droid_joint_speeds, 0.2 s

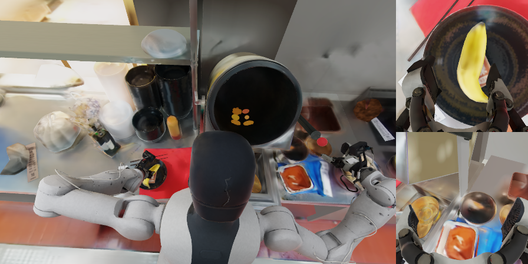R joints -101 -34 158 -91 15 -47 78, 356 -551 527, 85 46 -25, 47 -88 -1, 121. L joints 99 16 -59 -132 15 25 -9, 323 354 219, 58 -7 -81, -42 -88 -22, 67. Camera -116 37 1331, 54 3 -84, 7 -100 1

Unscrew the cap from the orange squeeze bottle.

[0.00, 0.00, 0.00, 0.00, 0.00, 0.00, 0.00, 0.00, -0.27, 0.14, -0.28, -0.03, -0.31, -0.21, -0.31, 0.31]
